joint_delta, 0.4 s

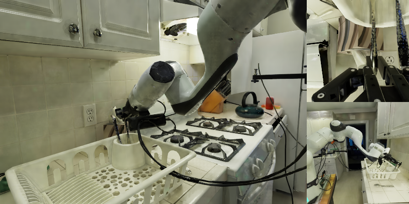R joints 37 49 -53 -96 -59 180 105, 816 -74 186, 71 -44 -55, 53 85 0, 13. Camera 368 530 365, 46 -88 -15, -89 -46 -2

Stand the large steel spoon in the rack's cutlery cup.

R501537486517496525519487
